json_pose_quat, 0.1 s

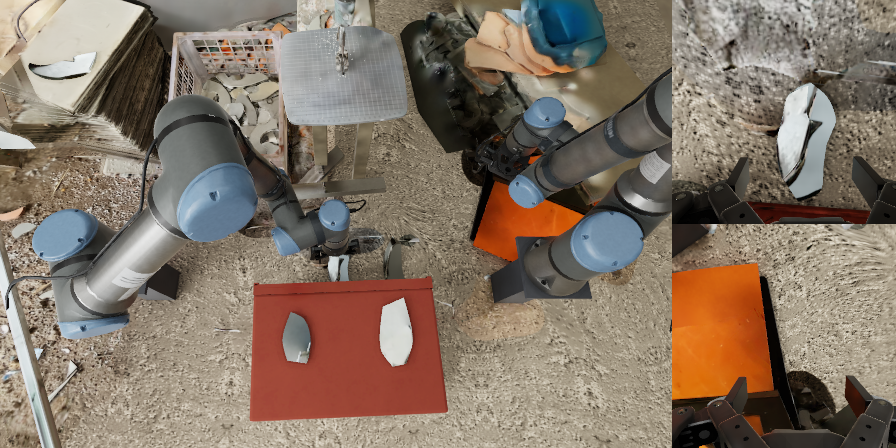R 300 -470 -373, 0 0 -100, 48 88 0, 87. L 76 4 -508, -7 -1 -100, 15 -99 0, 88. Camera -257 13 656, 36 -1 -93, 1 -100 1
{"right": {"position": [0.300, -0.470, -0.373], "rotation": [0.001, -0.248, -0.969, -0.001], "gripper": 0.087}, "left": {"position": [0.076, 0.004, -0.508], "rotation": [0.002, 0.996, 0.076, -0.035], "gripper": 0.088}}

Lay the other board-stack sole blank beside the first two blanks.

{"right": {"gripper": 0.088}, "left": {"position": [0.121, 0.046, -0.428], "rotation": [-0.004, 0.993, 0.115, 0.001], "gripper": 0.087}}
